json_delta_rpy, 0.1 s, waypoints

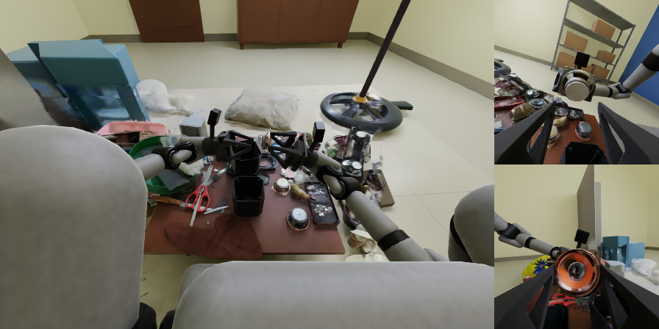R 492 -15 235, 15 92 37, 99 -15 -4, 64. L 498 55 222, -8 -98 15, -93 13 33, 60. Base. Camera 66 62 578, 70 0 -72, 0 -100 1

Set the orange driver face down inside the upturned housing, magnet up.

{"right": {"position": {"x": -0.1, "y": 0.2, "z": -0.3}, "rotation": {"roll": -0.1, "pitch": 0.1, "yaw": 0.1}, "grip": 0.50}, "left": {"position": {"x": 2.2, "y": -11.5, "z": 6.5}, "rotation": {"roll": -0.4, "pitch": -0.3, "yaw": -1.1}, "grip": 0.67}}
